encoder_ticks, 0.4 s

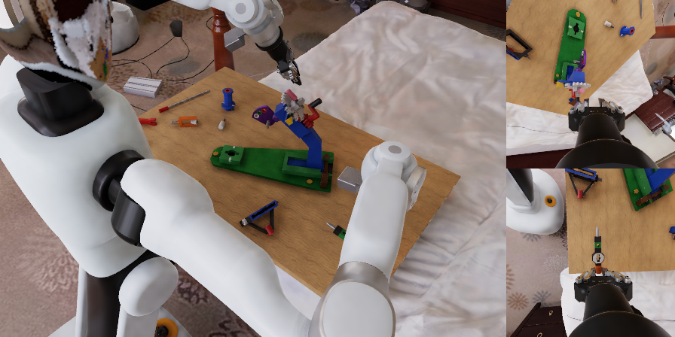R joints -3 4 -31 108 -4 -17 -79, 394 -433 192, 13 -3 -99, 99 9 13, 20. L joints -72 -75 90 -92 35 -46 37, 587 -35 400, 57 -10 -82, 60 73 33, 31. Camera -198 -616 1003, 52 49 -70, 69 -72 0
2011,2093,1697,3278,2007,1860,1151,20,1231,1192,3074,996,2451,1520,2473,31

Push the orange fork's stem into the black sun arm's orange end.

2022,2052,1718,3253,2162,1910,1188,0,1077,1139,3321,1034,2558,1517,2110,32
